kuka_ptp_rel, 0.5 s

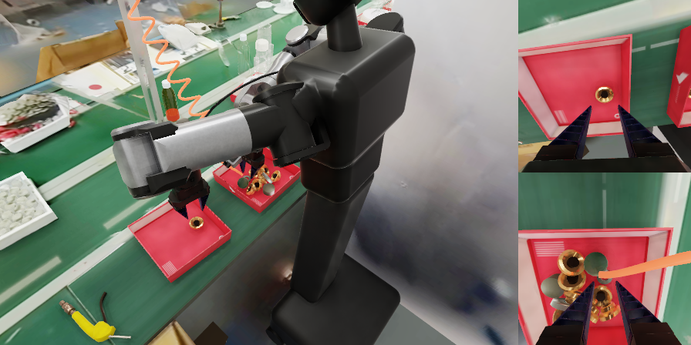R joints -80 -20 93 -92 -67 62 -83, 264 52 31, 0 17 -99, 100 0 0, 42. L joints -54 85 -79 -120 70 58 44, 246 314 75, 0 0 -100, -18 -98 0, 52. Camera -317 657 942, 44 -51 -73, -74 -67 2

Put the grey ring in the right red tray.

R: PTP_REL {A1 0.86, A2 1.24, A3 0.60, A4 2.19, A5 0.48, A6 -0.92, A7 -0.68}
R: GRIP(40.8)
L: GRIP(52.7)
